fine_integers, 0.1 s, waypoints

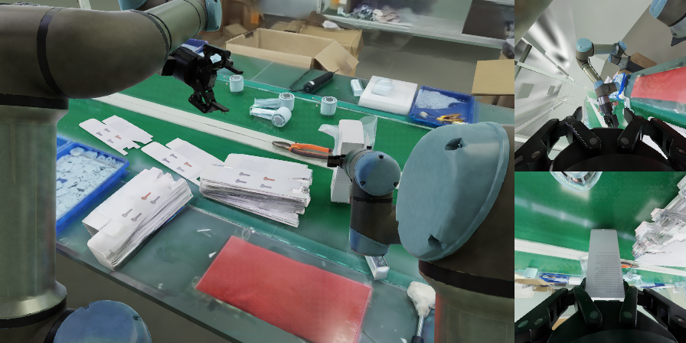R 666 127 147, 79 29 -54, -35 94 0, 68. L 519 387 347, -19 -97 -16, -33 22 -92, 87. Camera -116 9 729, 69 34 -64, 45 -89 0
66619,12663,14699,-3759,21165,2094,6795,51932,38697,34701,1960,-21401,17564,8742

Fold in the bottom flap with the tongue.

66681,12548,14231,-3756,21175,2080,2753,51936,38641,34705,1815,-21390,17616,8756
